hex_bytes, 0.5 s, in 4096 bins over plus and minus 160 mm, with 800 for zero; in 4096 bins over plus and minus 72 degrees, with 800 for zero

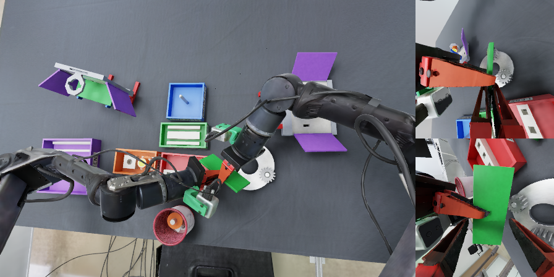R -50 556 -9, -47 61 -64, 50 78 37, 66. L -82 557 -9, 72 66 19, -34 58 -74, 6. Camera 676, -19 97 13, 98 19 0

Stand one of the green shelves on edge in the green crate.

7FF7F47687F98087FE30280E8058118058097F9FFF
